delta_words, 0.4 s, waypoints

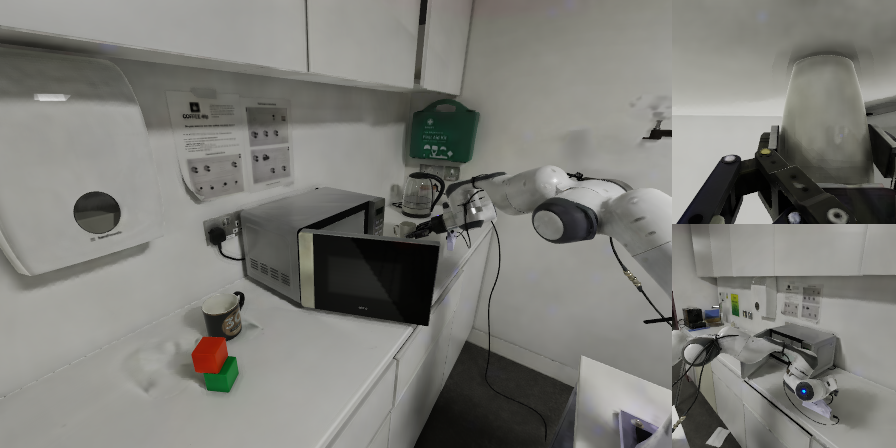R 312 489 1151, -79 47 39, -45 -1 -90, 67. Camera 549, 0 36 93, 100 0 0

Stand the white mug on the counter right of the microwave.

R right 0 tipaway 0 open 20
